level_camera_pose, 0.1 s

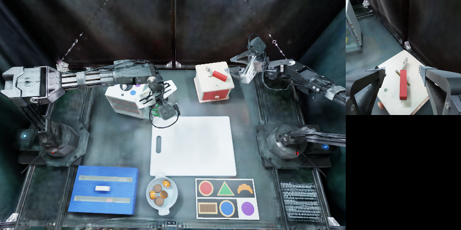R 226 658 532, -74 48 47, 53 -1 85, 45. L -66 703 373, 2 100 1, 86 -2 51, 17. Camera 878, -1 91 42, 100 1 0
R557665383426548547553499585045 L483676343502600501586498551017

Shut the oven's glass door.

L483670344500600500585500552018
